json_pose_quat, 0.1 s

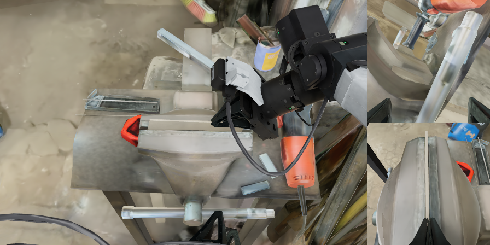R 337 -5 215, -11 76 -64, 99 14 -2, 2. L 203 -45 70, 99 -10 -11, -14 -50 -85, 69. Camera 3 -2 716, 54 9 -84, 17 -98 0
{"right": {"position": [0.337, -0.005, 0.215], "rotation": [0.323, -0.598, -0.681, -0.273], "gripper": 0.002}, "left": {"position": [0.203, -0.045, 0.070], "rotation": [0.299, -0.630, 0.398, -0.596], "gripper": 0.069}}

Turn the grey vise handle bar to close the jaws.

{"right": {"position": [0.337, -0.005, 0.214], "rotation": [0.323, -0.598, -0.681, -0.272], "gripper": 0.000}, "left": {"position": [0.196, -0.007, 0.093], "rotation": [0.101, -0.718, 0.192, -0.661], "gripper": 0.068}}
